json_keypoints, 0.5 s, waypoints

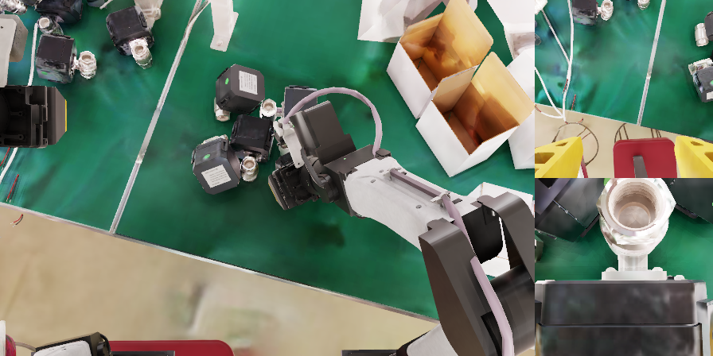R 316 -73 29, 36 19 -91, 48 -88 0, 66. L 280 270 312, 45 -3 -89, -4 -100 1, 59. Camera -11 4 864, 36 -2 -93, -1 -100 2
{"right": {"points": [272.6, -96.7, 138.6, 295.1, -35.6, 29.0, 336.3, -111.2, 29.1]}, "left": {"points": [225.8, 273.7, 419.3, 278.5, 230.5, 312.9, 281.9, 309.1, 311.8]}}

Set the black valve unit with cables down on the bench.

{"right": {"points": [276.8, -100.1, 242.8, 302.9, -39.5, 136.7, 343.2, -96.0, 137.0]}, "left": {"points": [233.3, 281.2, 329.1, 232.5, 185.7, 246.6, 286.2, 237.5, 223.2]}}
